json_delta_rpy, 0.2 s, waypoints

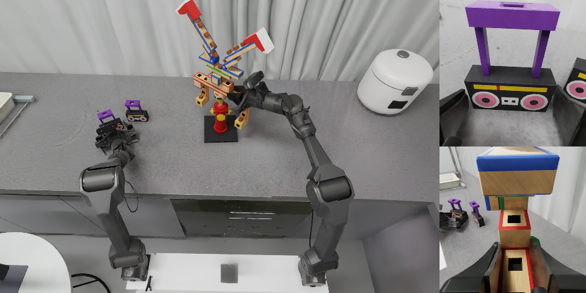R 489 -21 250, 56 78 -29, 81 -58 -1, 31. L 486 467 21, 80 49 -35, 52 -85 -3, 99. Camera -145 11 870, 55 1 -83, 3 -100 0

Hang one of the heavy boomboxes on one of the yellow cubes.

{"right": {"position": {"x": 0.6, "y": 0.6, "z": -5.7}, "rotation": {"roll": -0.9, "pitch": 1.0, "yaw": 0.2}, "grip": 0.00}, "left": {"position": {"x": 7.2, "y": 5.5, "z": 7.2}, "rotation": {"roll": 0.2, "pitch": -1.4, "yaw": 0.5}}}
